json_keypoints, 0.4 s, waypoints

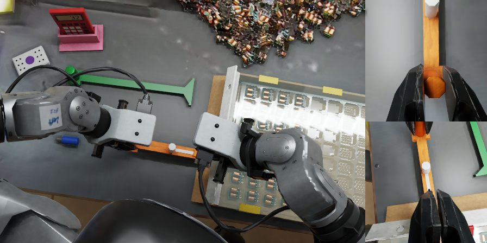R 207 38 101, -14 65 -75, 98 18 -2, 3. L 168 150 57, 13 -44 -89, -96 -29 1, 18. Camera 100 17 724, 20 11 -97, 47 -88 0
{"right": {"points": [223.5, -40.0, 190.9, 195.1, 35.8, 101.6, 218.0, 40.1, 101.0]}, "left": {"points": [153.2, 202.7, 163.9, 150.2, 144.2, 57.5, 186.5, 155.3, 57.1]}}

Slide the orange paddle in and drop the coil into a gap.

{"right": {"points": [218.1, -29.4, 171.5, 188.1, 48.7, 84.7, 210.8, 53.5, 84.2]}, "left": {"points": [153.3, 202.7, 163.9, 158.8, 146.8, 57.4, 177.9, 152.7, 57.2]}}
